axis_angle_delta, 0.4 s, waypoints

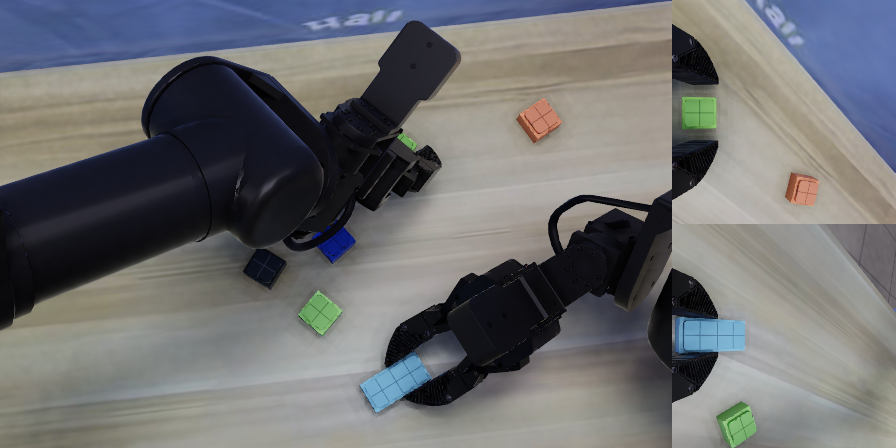R 170 -70 22, -21 67 -71, 96 29 0, 30. L 392 -115 43, 27 -37 -89, -81 -59 0, 51. Camera 154 7 972, 18 -5 -98, -25 -97 0

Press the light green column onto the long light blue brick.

right position: 0.0 0.0 0.0; gripper: 0.0
left position: 0.1 0.0 -2.0; rotation: 0.38 -0.60 -0.70 0.2; gripper: 4.4
